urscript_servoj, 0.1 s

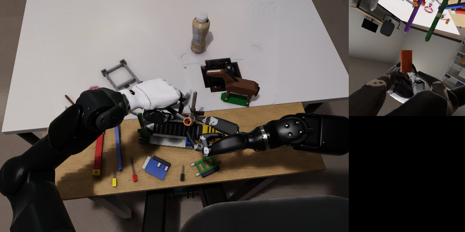R joints -81 -55 78 -28 -107 -8 -20, 379 -3 280, 72 67 -15, -66 61 -43, 33, tips -1 89 172, -2 142 179, -14 100 120, -32 100 120, -50 102 118. L joints -67 40 -37 -14 2 12 -50, 414 33 276, -17 -42 -89, 65 -73 22, 12, tips -1 105 161, -4 137 172, 7 102 116, 26 106 115, 44 111 111. Camera 117 64 872, 44 -3 -90, -8 -100 0
servoj([-1.4113, -0.9655, 1.3574, -0.4884, -1.8619, -0.1460, -0.3545]) # right
rq_move(170) # right
set_thumb([-0.001, 0.089, 0.172]) # right
set_index([-0.002, 0.142, 0.179]) # right
set_middle([-0.014, 0.100, 0.120]) # right
set_ring([-0.032, 0.100, 0.120]) # right
set_little([-0.050, 0.102, 0.118]) # right
servoj([-1.1615, 0.7016, -0.6490, -0.2441, 0.0432, 0.2145, -0.8738]) # left
rq_move(224) # left
set_thumb([-0.001, 0.105, 0.161]) # left
set_index([-0.004, 0.137, 0.172]) # left
set_middle([0.007, 0.102, 0.116]) # left
set_ring([0.026, 0.106, 0.115]) # left
set_little([0.044, 0.111, 0.111]) # left

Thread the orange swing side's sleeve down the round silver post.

servoj([-1.4186, -0.9687, 1.3190, -0.4856, -1.7175, -0.1219, -0.3366]) # right
rq_move(154) # right
set_thumb([-0.001, 0.090, 0.172]) # right
set_index([-0.001, 0.141, 0.179]) # right
set_ring([-0.032, 0.100, 0.119]) # right
rq_move(255) # left
set_thumb([-0.001, 0.105, 0.162]) # left
